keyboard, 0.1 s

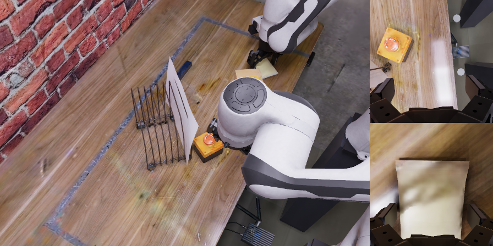R 307 981 896, 2 100 -2, 92 -1 40, 85. L 125 753 408, 8 97 23, 83 6 -55, 85. Camera 996, 0 84 54, 100 0 0

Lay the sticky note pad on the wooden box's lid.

L> s1
